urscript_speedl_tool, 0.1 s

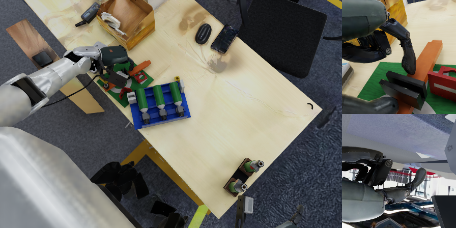R 312 728 -82, 48 82 32, 64 -57 52, 97, tips 24 51 126, -1 198 134, -23 94 76, -48 99 82, -69 120 74. L -183 867 448, 27 95 -18, -80 11 -59, 36, tips 20 -64 79, 10 -143 140, -18 -102 65, -33 -120 76, -54 -128 64. Camera 901, 0 95 30, 100 0 0

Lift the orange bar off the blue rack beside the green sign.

speedl(in_tool([0.000, 0.000, 0.000, 0.00, 0.00, 0.00]), a=5) # right
rq_move(0) # right
set_thumb([0.000, 0.000, 0.000]) # right
set_index([0.000, 0.000, 0.000]) # right
set_middle([0.000, 0.000, 0.000]) # right
set_ring([0.000, 0.000, 0.000]) # right
set_little([0.000, 0.000, 0.000]) # right
speedl(in_tool([-0.001, -0.003, 0.000, 0.00, 0.00, 0.00]), a=5) # left
rq_move(161) # left
set_thumb([0.000, 0.000, 0.000]) # left
set_index([0.000, 0.000, 0.000]) # left
set_middle([0.000, 0.000, 0.000]) # left
set_ring([0.000, 0.000, 0.000]) # left
set_little([0.000, 0.000, 0.000]) # left
